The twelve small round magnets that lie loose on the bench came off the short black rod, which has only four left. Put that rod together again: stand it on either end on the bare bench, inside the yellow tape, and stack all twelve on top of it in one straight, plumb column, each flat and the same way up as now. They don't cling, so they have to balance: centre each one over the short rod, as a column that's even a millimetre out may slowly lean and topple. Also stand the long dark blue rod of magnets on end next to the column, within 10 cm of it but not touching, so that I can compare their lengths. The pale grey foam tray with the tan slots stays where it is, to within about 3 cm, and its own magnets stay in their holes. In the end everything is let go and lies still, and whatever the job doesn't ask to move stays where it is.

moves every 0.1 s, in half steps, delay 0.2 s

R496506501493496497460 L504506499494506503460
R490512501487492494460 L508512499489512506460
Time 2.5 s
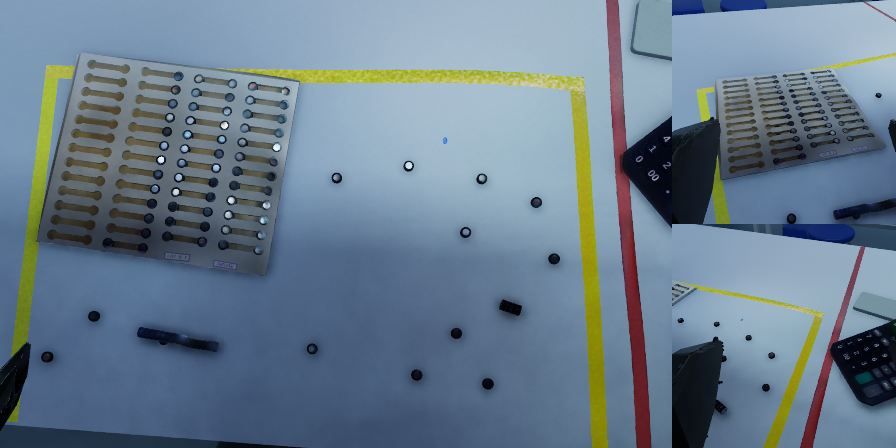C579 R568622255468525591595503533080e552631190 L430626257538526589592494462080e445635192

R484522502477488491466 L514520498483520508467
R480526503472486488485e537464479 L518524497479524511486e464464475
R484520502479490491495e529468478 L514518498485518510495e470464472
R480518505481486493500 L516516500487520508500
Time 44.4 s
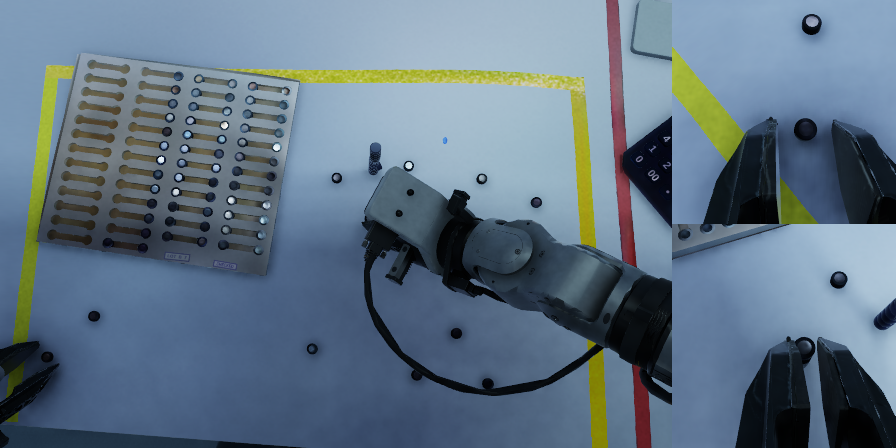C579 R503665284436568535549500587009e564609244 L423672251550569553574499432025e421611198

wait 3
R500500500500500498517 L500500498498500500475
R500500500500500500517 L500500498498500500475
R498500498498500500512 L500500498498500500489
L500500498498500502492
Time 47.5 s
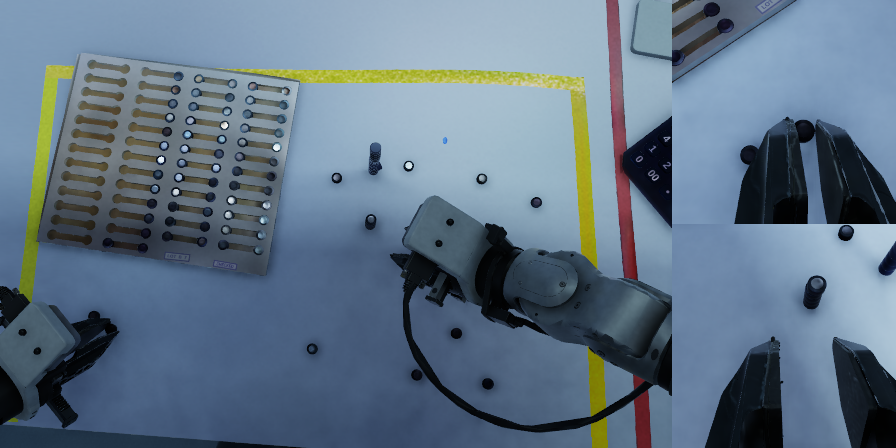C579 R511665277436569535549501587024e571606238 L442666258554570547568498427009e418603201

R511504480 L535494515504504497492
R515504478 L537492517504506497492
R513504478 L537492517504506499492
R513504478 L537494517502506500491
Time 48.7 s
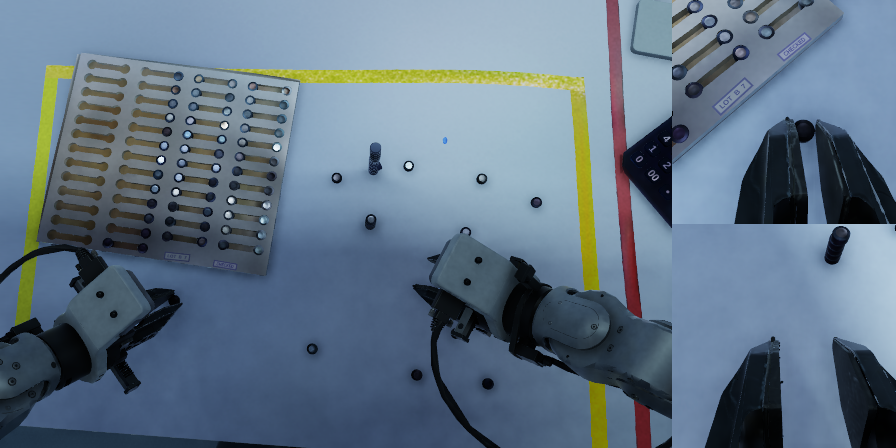C579 R516665270436568535549501587024e575603233 L456666265557570543562498421009e417607208

R515506476 L540492512504506497492
R514506474 L538492515504506497492
R511506476 L534492513504506497492
R511506476 L534492513504506499492
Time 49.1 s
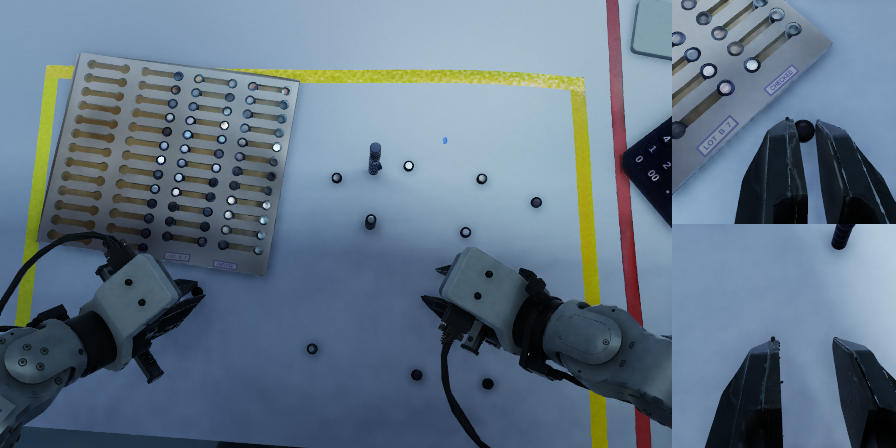C579 R519665267436568535549500587024e576602230 L463665267558570541560497420009e418610211

R513506476 L536492515504506499492
R514506474 L538490515504506499492
R512506472 L538492515502506498492
R512506472 L538492515504506497492
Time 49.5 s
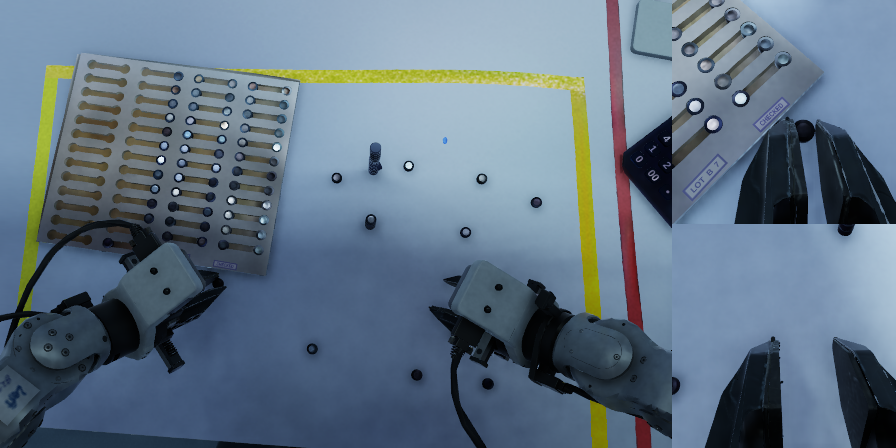C579 R520665265436568536549500587024e577601229 L467665269559570539558497419009e419613214

R514506472 L538490515504506499492
R514506472e507498477 L536490515504506499492
R512506474 L534488513504506499492
R511502480 L534490513504506497492
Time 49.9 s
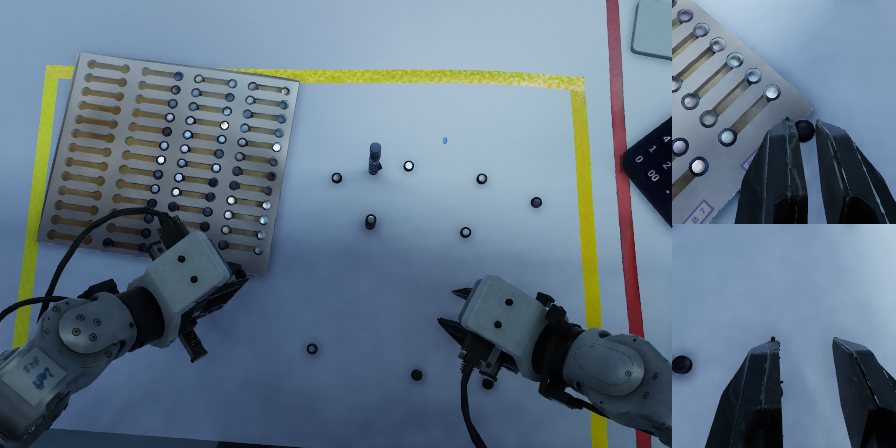C579 R522665262436568536549500587024e578600227 L472665271560570538556496417009e421617218

R511502480 L536490515506506499492
R512504472 L539488519506508499492
R512504470 L537490519504506499492
R514506470 L537490519504506499492
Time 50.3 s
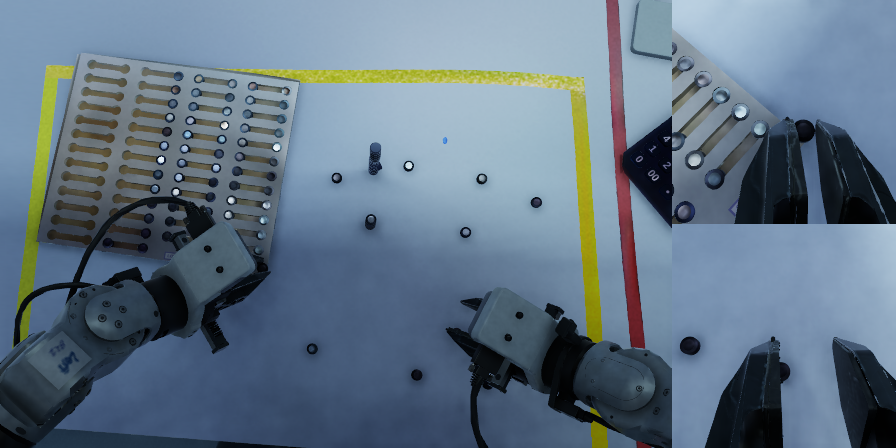C579 R524666259436568537549499587024e578600224 L478665273562570535553496415009e423620222

R512506470 L535490517504506499492
R514506470 L535490517506506499492
R514508472 L531490516506506499492
R516508467 L533488518506506499492
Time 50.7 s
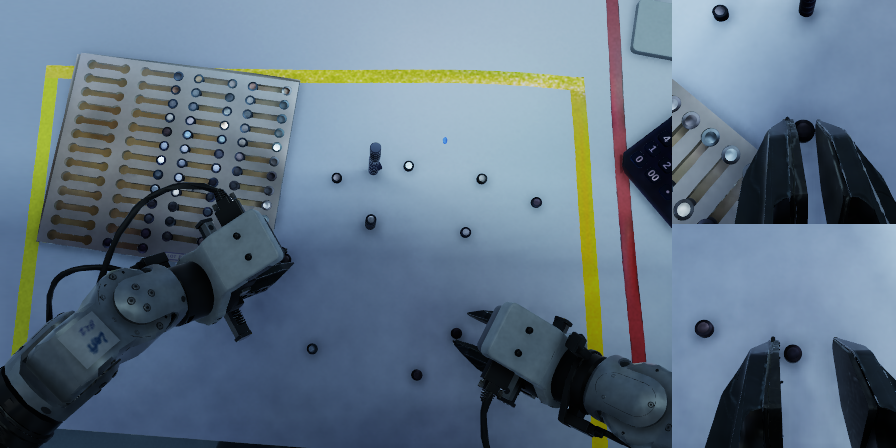C579 R526665257436568536549500587024e579599222 L483665275562571533551496414009e426623226

R518508467 L533486520506504499492
R519508465 L535486519506504497492
R518508467 L531488518506504497492
R518508467 L529488518506506499492
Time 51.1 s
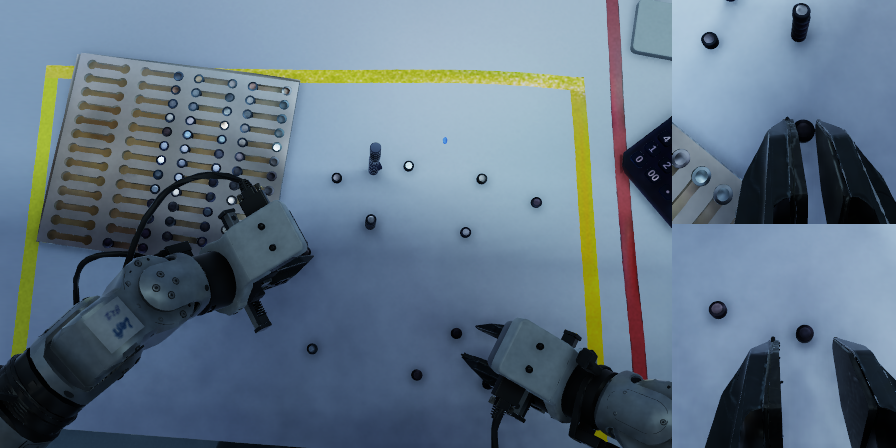C579 R528666253436567536549500587024e580597220 L489665276563571531548496413009e429625230

R516508469 L527486518506506499492
R516508471 L527486516506504499492
R512510474 L522486515506504497492
R514510474 L522484513508504497492
